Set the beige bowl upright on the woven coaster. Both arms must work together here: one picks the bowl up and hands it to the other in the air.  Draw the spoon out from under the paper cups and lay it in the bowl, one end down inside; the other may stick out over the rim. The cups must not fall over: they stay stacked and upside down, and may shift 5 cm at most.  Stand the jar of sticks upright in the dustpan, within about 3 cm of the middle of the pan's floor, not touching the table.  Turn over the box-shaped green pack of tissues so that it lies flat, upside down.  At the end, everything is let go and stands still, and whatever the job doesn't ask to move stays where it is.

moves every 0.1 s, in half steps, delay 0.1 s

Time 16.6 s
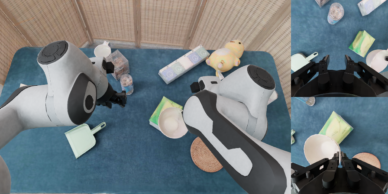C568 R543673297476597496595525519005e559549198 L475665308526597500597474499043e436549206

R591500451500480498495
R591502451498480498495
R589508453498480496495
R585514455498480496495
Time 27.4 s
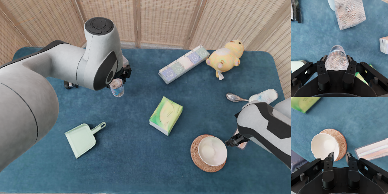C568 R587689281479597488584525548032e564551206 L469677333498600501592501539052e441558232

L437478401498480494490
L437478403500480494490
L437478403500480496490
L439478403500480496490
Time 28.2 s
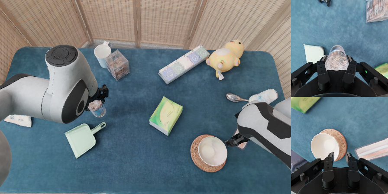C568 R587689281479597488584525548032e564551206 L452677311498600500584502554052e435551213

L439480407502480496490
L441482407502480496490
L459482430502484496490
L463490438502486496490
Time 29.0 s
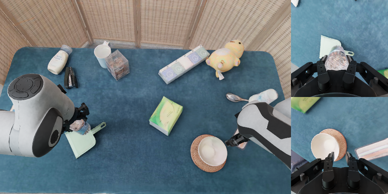C568 R587689281479597488584525548032e564551206 L438677293499600500576501565052e431549195

L482500470502492498490
L482502472500492498490
L482502474500492498490
L484500478500492498490
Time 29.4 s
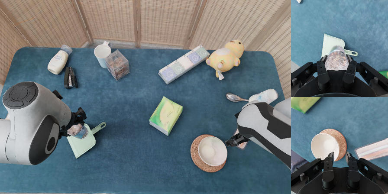C568 R587689281479597488584525548032e564551206 L436679289500600500574500568052e431549193

L486500480502494500490
L486500480502494500490
L486500480
L488496482
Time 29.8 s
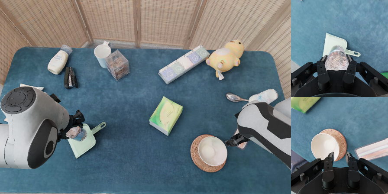C568 R587689281479597488584525548032e564551206 L434681287500600500572500569052e430549192

L490492486
L492490490
L492488492
L492488494
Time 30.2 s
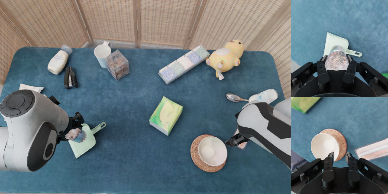C568 R587689281479597488584525548032e564551206 L434682286500600501572500570052e430549191

L494490494
L496492494
L500496494
L502498494
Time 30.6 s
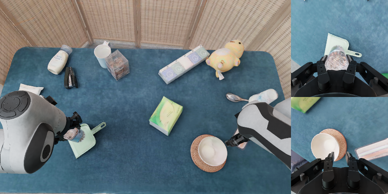C568 R587689281479597488584525548032e564551206 L433680286500600502571499571052e430549190

L502500496
hold
hold
hold
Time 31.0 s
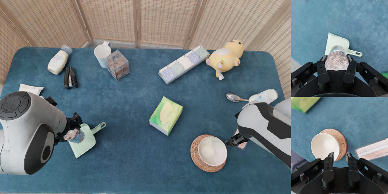C568 R587689281479597488584525548032e564551206 L433680285500600501571499570052e431549189

hold
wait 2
R508490512498516494500 L500522504
R516478524496532490500 L500546506
R522468536492546486500 L500562506
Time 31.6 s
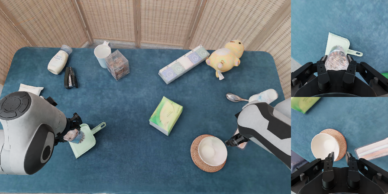C568 R587689282479597489587524544032e564551206 L433681285500600501571500570052e431549191

R527464544490552482500 L500572508
R533468550488554480500 L500566508
R535474548488556480500 L502556508
R537484550486556480500 L502542508
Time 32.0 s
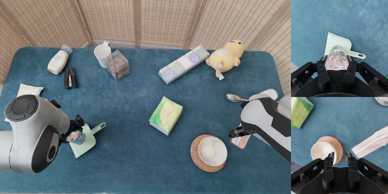C568 R590684289482598493596519520032e564551206 L433689285499600499571501570052e431549198

R541496550486558480500 L502532508
R545504555484558480500 L502526508
R547510557484558480500 L500524508
R549512561484558478500 L500524508
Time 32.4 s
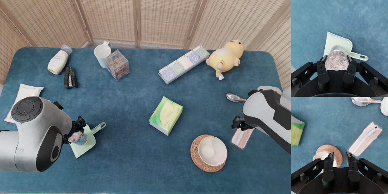C568 R594682295486599495599514491032e564552209 L433692285499600499571501570052e431549202

R549514563486558478500 L500524506
R549512565488558478500 L502520506
R549512565488558478500 L502518506
R549512567490558478500 L502514506504500498529
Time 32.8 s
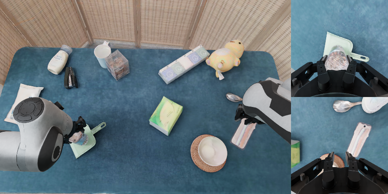C568 R598682302491599495593507463032e564554215 L433694285499600499571501570052e431549204

R549512567490558478500 L502512506504500498529
R547512565492554478500 L502480504504500498531
R545512563492552478500 L500450502504500498523
R539510552492542480500 L500438500502500498514
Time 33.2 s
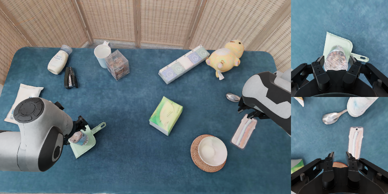C568 R603682310495600495580501439032e563556222 L433693285500600500571500571079e431549202

R539510552494542480505 L500416496502500498506
R539508552494542480505 L502402492
R539506546494538482500 L502410490
R541508552496544480500 L502436490
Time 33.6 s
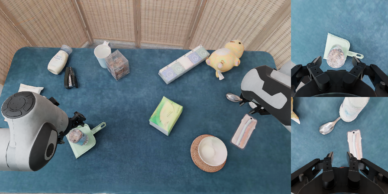C568 R606683315498600495568498427037e563558226 L433683286500600500571500571085e431549194

R543510555496550480500 L502464490
R543516559496554478500 L502488490
R543522563498556478500 L502500490
R543530561498558478500 L500504492
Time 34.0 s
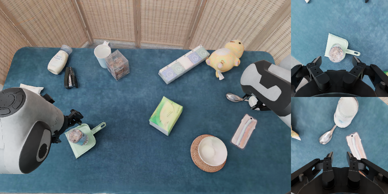C568 R610683321502600496546495411037e562561232 L433676285500600501571499571085e431549186

R541536560500560478500 L500502494
R539542558502560478500
R535548556504560478500
R531548552504556480500
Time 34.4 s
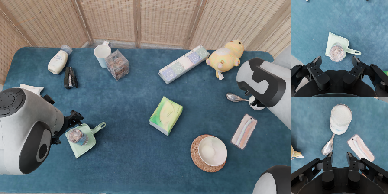C568 R614688327508600496519494402037e560566238 L433677285501600501571499571085e431549186

R527546548504552482500
R525540544504544484500
R522526538502532486500
R520522534502526486500
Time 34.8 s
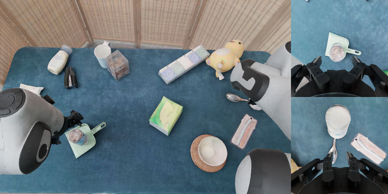C568 R616694330512599496500496400037e559570244 L433677285501600501571499570085e431549186

R518516532502524488500
R518516532502524488500
R518518530502524488500
R518520530502524488500
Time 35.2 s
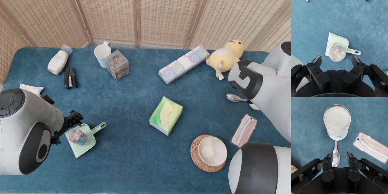C568 R617696332513599496490497401037e558573246 L433676285501600501571499570085e431550185

R516520530502522488500
R514516528500516488500
R512510526500512490500
R510506524500508490500
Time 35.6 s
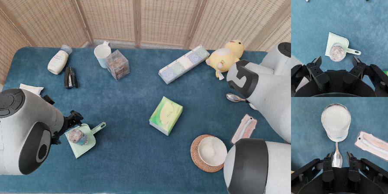C568 R618698333515599496482498402037e558575248 L433676285501600501571499570085e431550185

R510502520500506490500
R510500520500506492500
R510500518500506492500
R508502516500504492500
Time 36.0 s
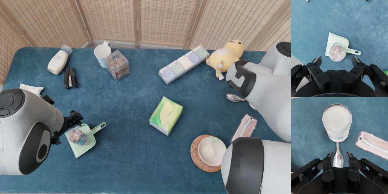C568 R619698334516599496480499402037e557575249 L433676285501600501571499570085e431550185

R504504512498502494500
R502504506
R502502500
R504500496
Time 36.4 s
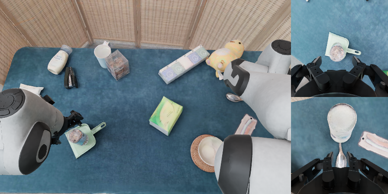C568 R619699336519598495479500402037e555577251 L433676285501600501571499570085e431550185

R504496494
R502496494
R498496496
R496498496
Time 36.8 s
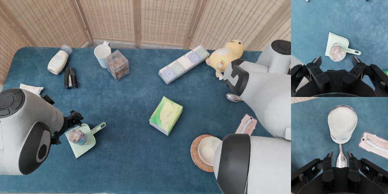C568 R620699336520598495478500402037e555578251 L433676285501600501571499570085e431550185

R496498496
R496498496
R496498496
R496496496
R496496498
R496496498
R498496498
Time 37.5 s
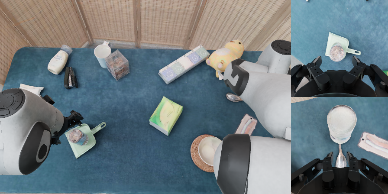C568 R620699336519598495478499402037e555578251 L433676285501600501571499570085e431550185

hold
hold
hold
hold
hold
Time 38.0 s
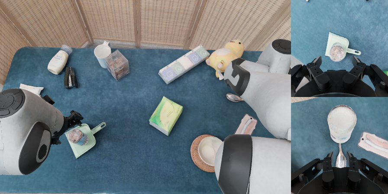C568 R620698336519598495479499402037e555577251 L433676285501600501571499570085e431550185

hold
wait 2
R504520498500496500500
R508536496500492500500
R514552496500490500500
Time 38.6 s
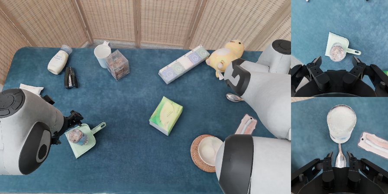C568 R619700335518598494480498402037e556578251 L433676285501600501571499570085e431550185

R522562498502488498500
R524562504504490496500
R522556508504492496500
R516546512504496496500
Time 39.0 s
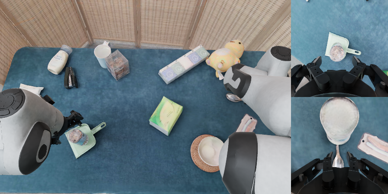C568 R621706333517598494484497401037e558579252 L433676285501600501571499570085e431550185

R514536514504498496500
R512530516506498498500
R512528518506498498500
R512526518506498498500
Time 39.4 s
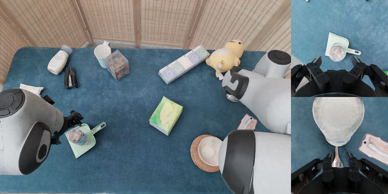C568 R621709333518598494485497401037e559581254 L433676285501600501571499570085e431550185

R512528516
R512526518506500496495
R512526518506500496495
R512524518506500498490
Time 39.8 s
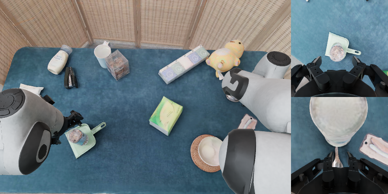C568 R621711333518598494485497401032e559582254 L433676285501600501571499570085e431550185

R510524518504500498493
R510522518506500498488
R512520518506500498493
R512518518506500498488
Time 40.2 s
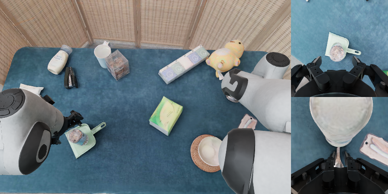C568 R621711333518598494485497401018e559582254 L433676285501600501571499570085e431550185

R512520518504500498493
R512520518504500498488
R510520516504500498493
R510520516504500498488
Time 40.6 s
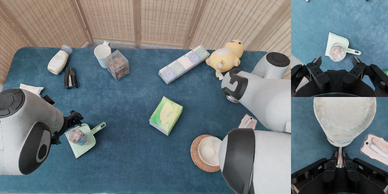C568 R621711333518598495485497401011e559582254 L433676285501600501571499570085e431550185

R508520514502500498488
R508520508502500498488
R506520506
R504520502
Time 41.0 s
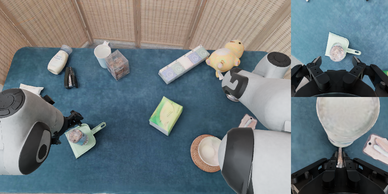C568 R622711335518598496485499401011e560583255 L433676285501600501571499570085e431550185

R500500500
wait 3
R500498500500500502490
R500496500
R500494500500500506490
R500490500500500510490
R498486500502500516490
R498484498502500518490
R492480496500500520490
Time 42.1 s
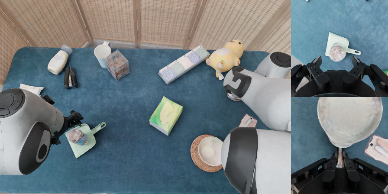C568 R623711336515599498485500401011e561583255 L433676285501600501571499570085e431550185

R486476494500500522490
R478472494500500524490
R472468494500500524490
R466464496500500524490
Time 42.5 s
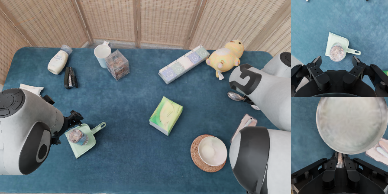C568 R624711336507600499485500401011e565583254 L433676285501600501571499570085e431550185

R458462497500500526490
R460464496500498520490
R468466496500498516490
R476468494500498512490
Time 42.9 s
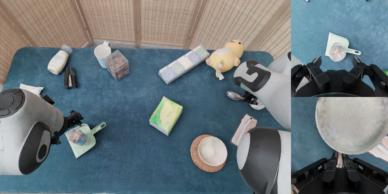C568 R621710337501600500485500401011e567582253 L433676285501600501571499570085e431550185

R478468492500498510490
R480470492498498508490
R480470492498500508490
R484470494500500506490
